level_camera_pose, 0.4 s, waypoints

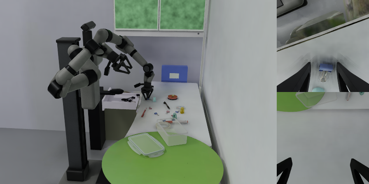R -51 419 1514, 78 62 -6, 11 -4 99, 89. L 69 810 2086, -1 100 -1, 45 1 89, 39. Camera 815, 0 34 94, 100 0 0
R487605628578562494511496599089 L517702771499600499545501589039

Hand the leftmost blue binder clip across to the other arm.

L518702771499600500546500589039
